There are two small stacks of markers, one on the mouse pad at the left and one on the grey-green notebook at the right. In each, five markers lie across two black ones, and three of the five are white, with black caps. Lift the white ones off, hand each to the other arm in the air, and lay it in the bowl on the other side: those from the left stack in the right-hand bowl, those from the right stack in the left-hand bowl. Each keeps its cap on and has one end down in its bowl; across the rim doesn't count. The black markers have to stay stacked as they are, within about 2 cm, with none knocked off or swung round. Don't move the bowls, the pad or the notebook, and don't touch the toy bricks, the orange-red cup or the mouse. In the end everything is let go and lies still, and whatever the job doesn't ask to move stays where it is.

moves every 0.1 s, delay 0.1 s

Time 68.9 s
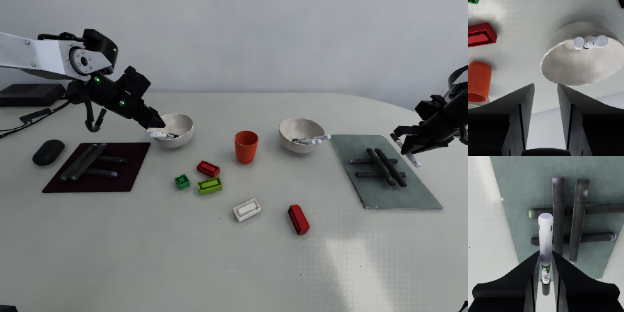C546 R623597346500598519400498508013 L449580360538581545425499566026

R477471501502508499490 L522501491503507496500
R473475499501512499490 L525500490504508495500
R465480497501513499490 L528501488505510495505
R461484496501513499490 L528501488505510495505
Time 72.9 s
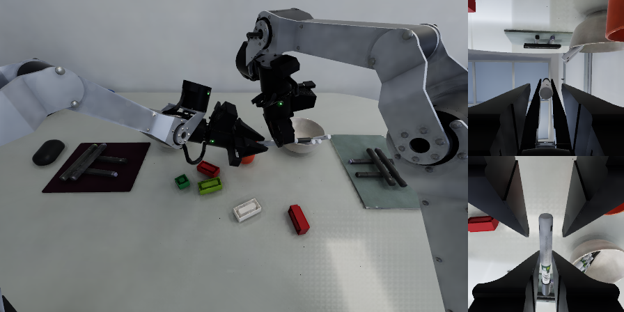C546 R528582339521598503489499599013 L520580339594534511489500599029

L500500500500500500483
L500500500500500500494
L500500500500500500494
L500500500500500500494
R500499500500500500514
R500498500500500500512
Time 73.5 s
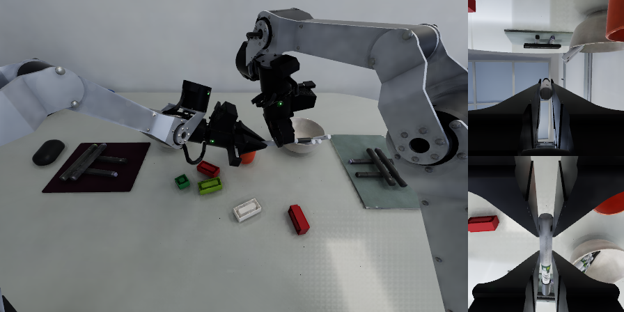C546 R528582339521598503490499599014 L520580339594533511489500599013

R500498500500500500510
R500499500
R501498501 L494499501500499501490
R501498501 L489498502500497502490
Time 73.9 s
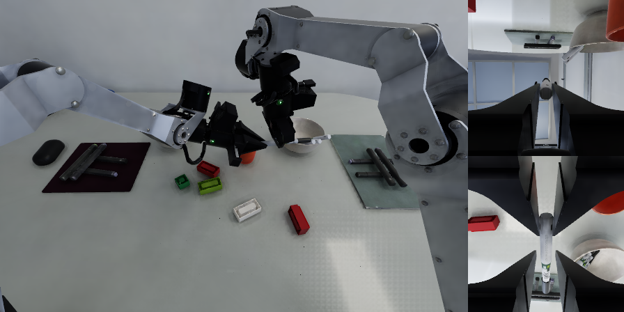C546 R528581339521598503489499599024 L520580339594534511489500599013

R501497501 L477497504500494503490
R501496500 L467496506500492504490
R501494500 L461496507499491505490
R502493499 L459495508498490506490
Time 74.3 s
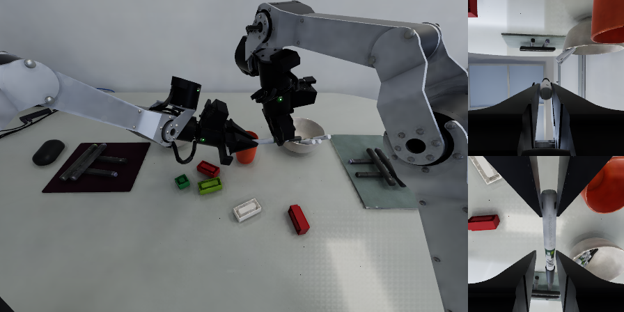C546 R528579339521598504489498599024 L513579339592537515484500599013

R506494497 L457495511499488507490
R509495495 L455495513499487507490
R509496497 L459494508499490505490
R510495496 L461495506498491505490
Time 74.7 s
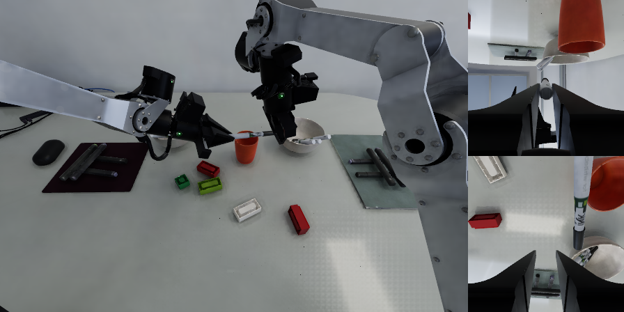C546 R528577338521598503489499599025 L498577343585545527471499596013

R510495496 L460495507498490506490
R510496497 L460494508498490506490
R510497497 L461494508497490505490
R511498497 L461494509497490505490
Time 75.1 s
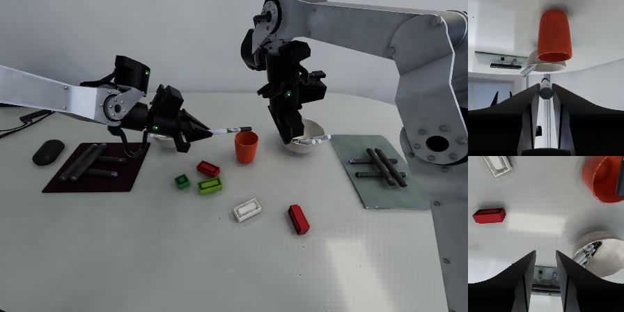C546 R531576337521598503490500599025 L484576346578552535460500591013

R511498496 L461494510498490506490
R511498496 L461492510498490505490
R510498496 L461492510498490505490
R511498497 L461493511497489505490
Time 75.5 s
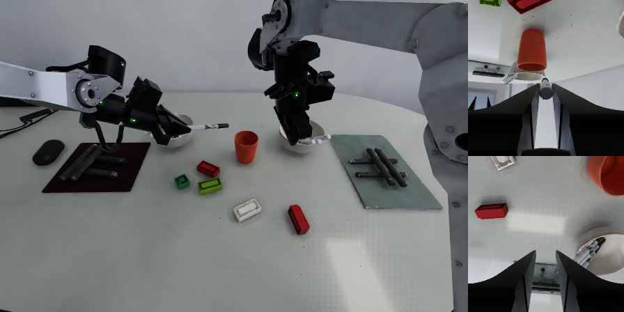C546 R534575335521598503490500599025 L469575349569559541448500586013

R511499497 L462493512497489505490
R511499497 L462493512497490505490
R511499496 L462493512497489506490
R511499496 L461495513496488506490
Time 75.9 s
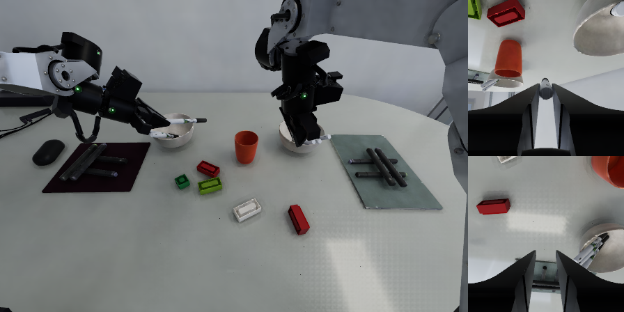C546 R537575333521598503490500599025 L456573353558566547437500578013

R510499496 L466502512494486506490
R509499497 L470508512492484507490
R509499498 L482515509491483507490
R509499498 L490519508491483506490
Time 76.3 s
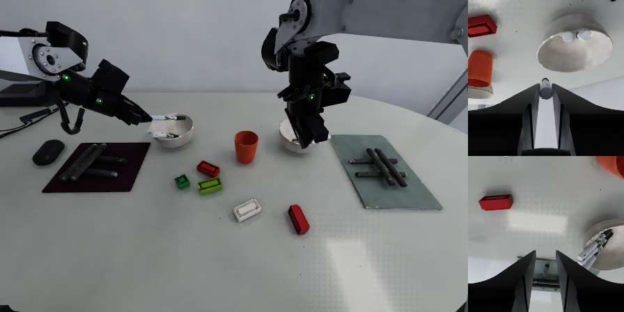C546 R539575332521598502490500599025 L443574358541575552423499563013

R508499498 L501523507491485506490
R507499498 L507525506491486505490
R505499500 L507518503494492503490
R504500500 L507515502495494502490
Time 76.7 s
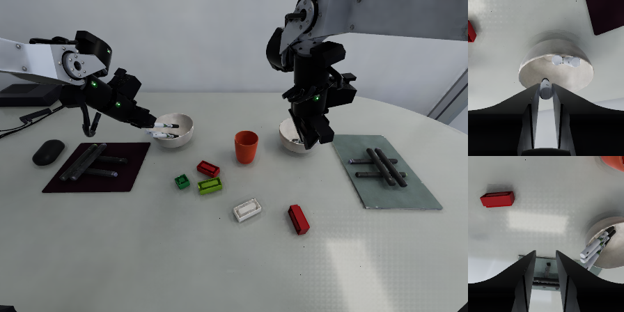C546 R541575331521598502490500599025 L442583361525583550411500546013

R504500500 L506514503495493502490
R504499500 L506513503496493502490
R504499501 L507513501496495502490
R504500501 L504510501496496502490
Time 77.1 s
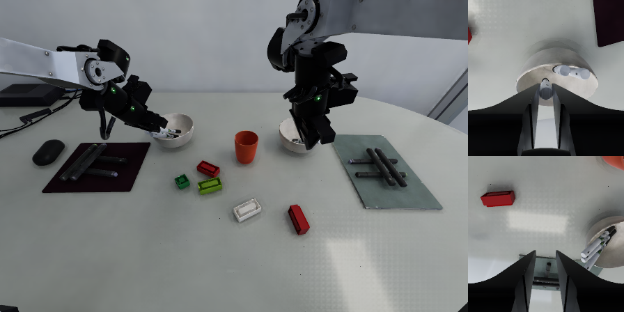C546 R541575331521598502490500599025 L444588362518586547407500537013

R504500501 L502506502498497501490
R503500501 L502506502498497501490
R502499500 L503506501498497501490
R502500500 L504507501497497501490
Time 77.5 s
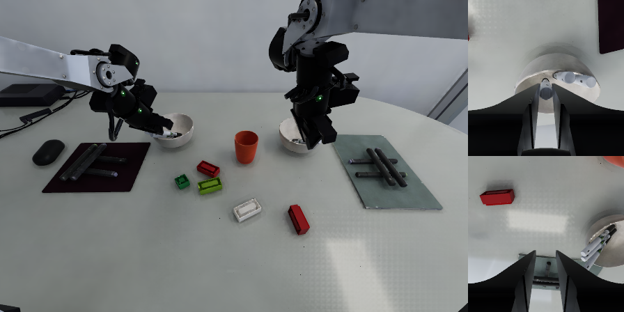C546 R542575331521598503490500599025 L446590362515588545405499533013

L503506500498497501490
L501504500
hold
hold
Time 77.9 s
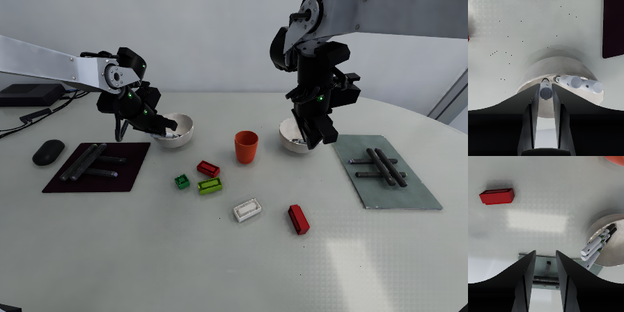C546 R543575331521598503490499599025 L447592363513589544405499530013

hold
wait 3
L500500500500500500514
L500500500500500500514
L500500500500500500511
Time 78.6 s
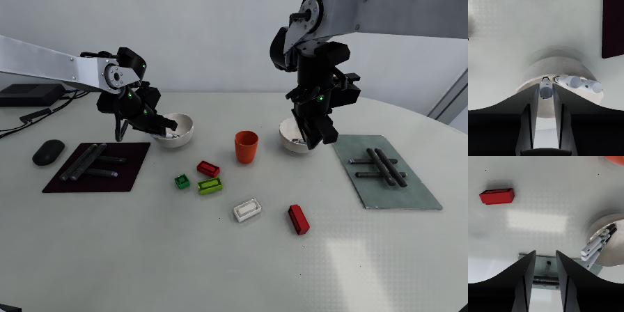C546 R543575331521598503490499599025 L447592363513589544405499530019

hold
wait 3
L499495499
L499491498
L498479494
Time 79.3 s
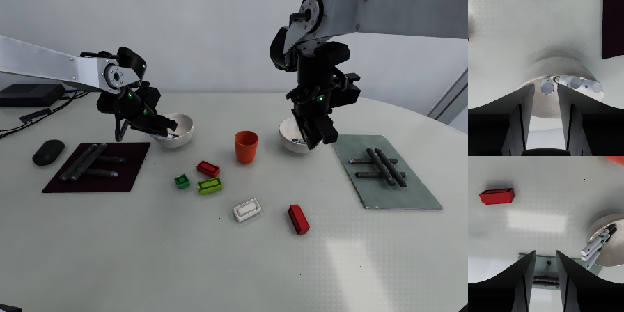C546 R543575331521598503490499599025 L446592362513589543405499530025

L497467492
L497460492
L497459492
L498469494
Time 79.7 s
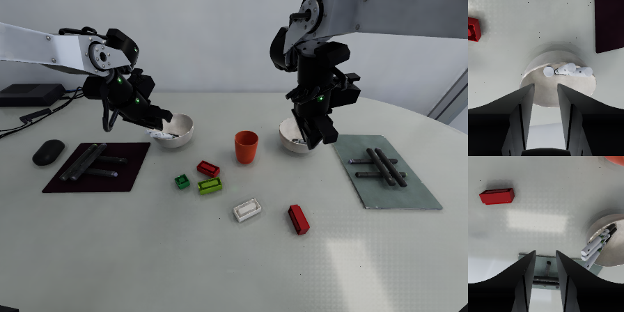C546 R543575331521598503490499599025 L446582359513590543405499530025

L498478496
L499489498
L499495499
L499498499
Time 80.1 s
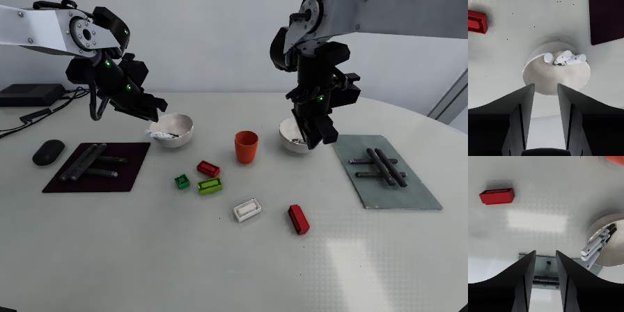C546 R543575331521598503490499599025 L446575357513589544405499530025

hold
hold
hold
hold
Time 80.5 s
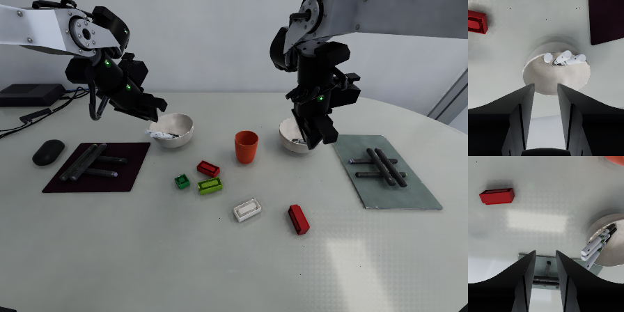C546 R543575331521598503490499599025 L445575357513589544405499530025

hold
hold
hold
hold
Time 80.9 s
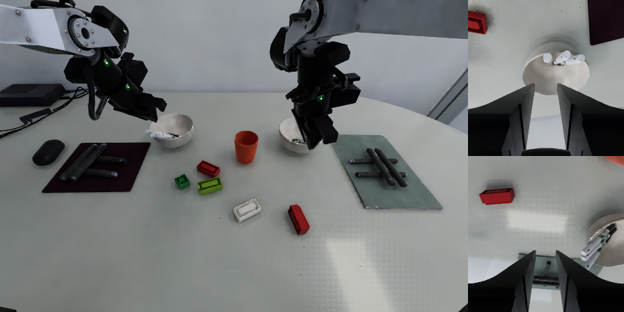C546 R543575331521598503490499599025 L445574357513589544405499530025

hold
hold
hold
hold
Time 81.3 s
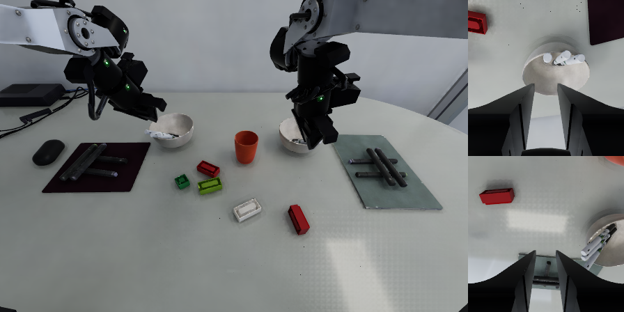C546 R543575331521598503490499599025 L445574357513589544405499530025

done
